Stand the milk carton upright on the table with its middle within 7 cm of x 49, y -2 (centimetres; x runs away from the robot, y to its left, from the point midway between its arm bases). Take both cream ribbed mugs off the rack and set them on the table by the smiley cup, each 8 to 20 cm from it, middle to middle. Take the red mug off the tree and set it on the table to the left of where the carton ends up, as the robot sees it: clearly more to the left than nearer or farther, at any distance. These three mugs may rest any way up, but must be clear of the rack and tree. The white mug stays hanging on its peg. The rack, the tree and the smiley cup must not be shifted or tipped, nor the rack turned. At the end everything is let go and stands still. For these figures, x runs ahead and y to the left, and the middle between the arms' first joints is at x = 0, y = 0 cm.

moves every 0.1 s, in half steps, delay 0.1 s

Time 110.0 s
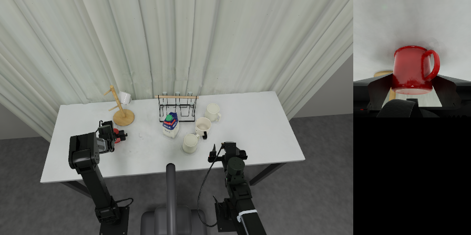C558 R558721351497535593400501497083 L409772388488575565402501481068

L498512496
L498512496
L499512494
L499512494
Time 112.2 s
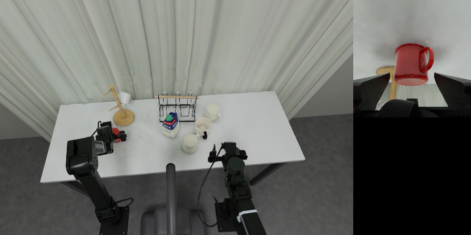C558 R558721351497535593400501497083 L409765384487574566402500481083

L510434455
L509426467
L506424474
L503456484
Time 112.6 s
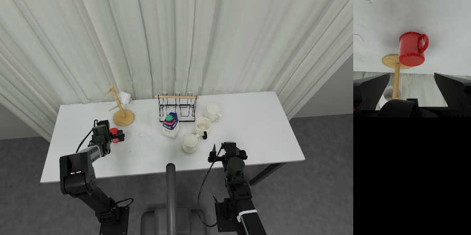C558 R558721351497535593400501497083 L410750378488574566402500481083

L503488490
L503510490
L502506496
L500506496
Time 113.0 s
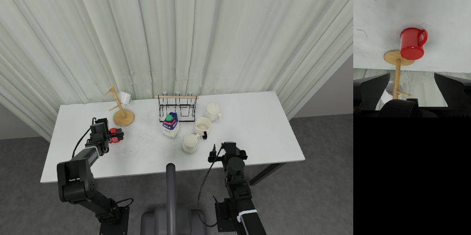C558 R558721351497535593400501497083 L411746377488575565402500481083

L500506496
L500504496
hold
hold
hold
